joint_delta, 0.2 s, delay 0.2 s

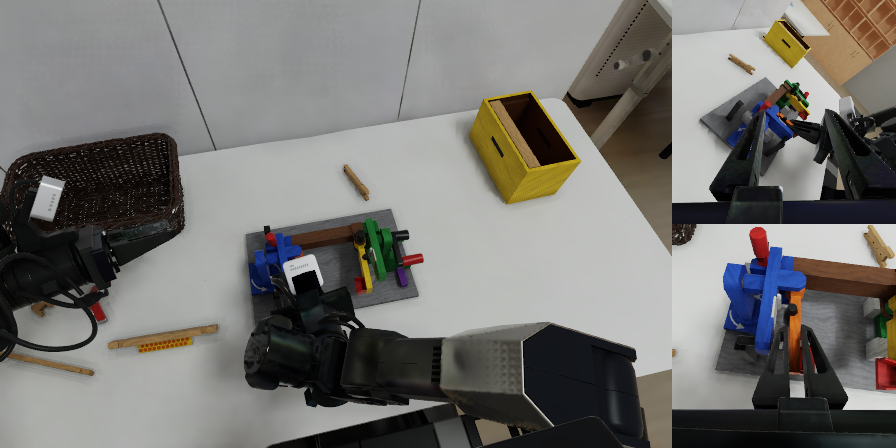R joints 68 123 -79 11 -49 45, 287 38 91, 87 6 -49, 10 -99 5, 11. L joints 6 99 -62 4 -72 -1, 336 200 227, 32 -93 -18, -70 -36 61, 49. Camera 43 44 671, 49 -11 -86, -22 -98 0

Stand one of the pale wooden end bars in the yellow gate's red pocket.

R529479489561484538508 L500500500500500500501
